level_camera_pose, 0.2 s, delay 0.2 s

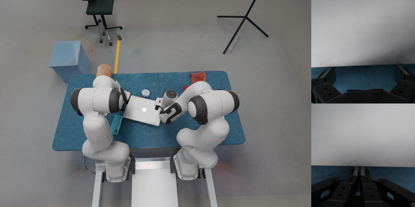R 75 1207 528, -10 100 2, 27 1 96, 1. L -243 1221 612, 14 99 -2, -26 1 -97, 85. Camera 1253, 1 89 46, 100 -1 0
R519802382490600502527501596001 L439805403514599498474501403085

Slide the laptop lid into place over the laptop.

R522800390486599501503500600000 L451804392517599499497500400085
